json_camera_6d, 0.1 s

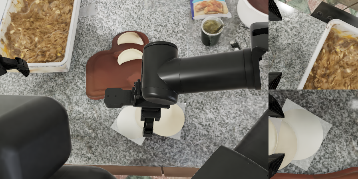R 41 101 894, -4 41 91, 3 -91 41, 78. L -392 -26 861, 4 27 96, 92 -39 7, 105. Camera 862, -12 -42 -90
{"right": {"position": [0.041, 0.101, 0.894], "rotation": [-0.999, -0.045, -0.020, 0.033, -0.913, 0.407], "gripper": 0.078}, "left": {"position": [-0.392, -0.026, 0.861], "rotation": [-0.393, -0.882, 0.261, 0.918, -0.390, 0.066], "gripper": 0.105}}

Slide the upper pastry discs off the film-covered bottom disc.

{"right": {"position": [0.058, 0.104, 0.894], "rotation": [-0.999, -0.045, -0.007, 0.039, -0.910, 0.413], "gripper": 0.078}, "left": {"position": [-0.392, -0.026, 0.861], "rotation": [-0.393, -0.882, 0.260, 0.919, -0.390, 0.065], "gripper": 0.105}}
